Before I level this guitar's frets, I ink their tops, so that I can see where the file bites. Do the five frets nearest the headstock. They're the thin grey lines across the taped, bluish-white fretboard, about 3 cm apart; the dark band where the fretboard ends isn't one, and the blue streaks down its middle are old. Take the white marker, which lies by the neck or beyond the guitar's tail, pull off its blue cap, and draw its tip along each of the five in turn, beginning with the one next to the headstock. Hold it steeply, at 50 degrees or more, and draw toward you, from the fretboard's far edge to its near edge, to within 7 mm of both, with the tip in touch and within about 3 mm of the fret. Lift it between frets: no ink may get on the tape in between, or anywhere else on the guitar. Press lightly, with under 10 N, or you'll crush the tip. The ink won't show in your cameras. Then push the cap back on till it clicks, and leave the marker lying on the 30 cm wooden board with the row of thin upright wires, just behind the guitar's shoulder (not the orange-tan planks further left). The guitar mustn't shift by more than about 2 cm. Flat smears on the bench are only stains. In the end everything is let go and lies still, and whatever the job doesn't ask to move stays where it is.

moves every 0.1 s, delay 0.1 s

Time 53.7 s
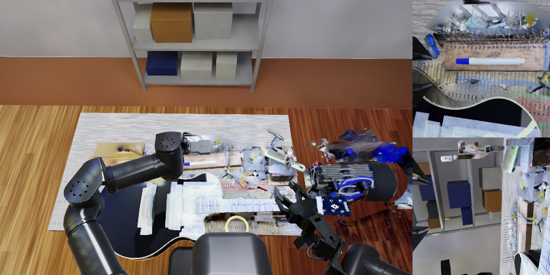C563 R563725317463528588407486465052e642673217 L472762354499599512507512401027e418688294

hold
hold
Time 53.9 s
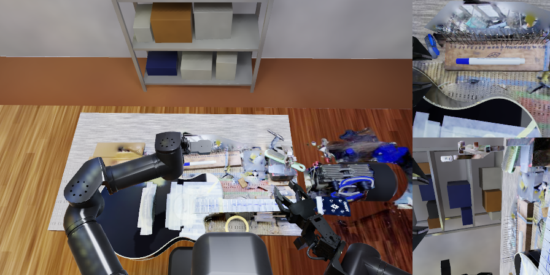C563 R563725317463528588407486465052e642673217 L472762354499599512507512401027e418688294

done
